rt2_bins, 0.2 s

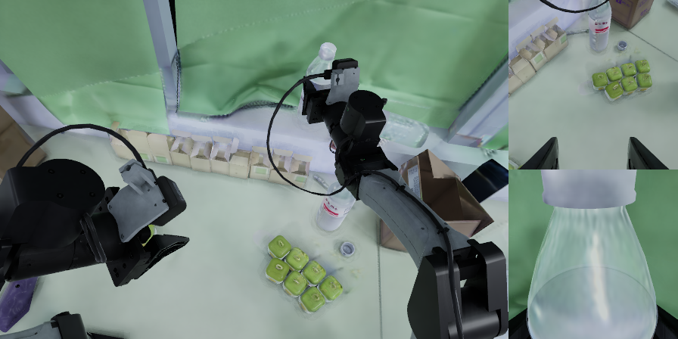R 566 -88 296, 93 37 -7, 37 -93 3, 62. L 166 112 365, 48 -57 -66, -76 -65 0, 45. Camera 11 -3 814, 51 3 -86, 15 -99 5

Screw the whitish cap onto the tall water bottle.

0 133 129 95 123 144 128 197 128 128 128 128 128 128 135
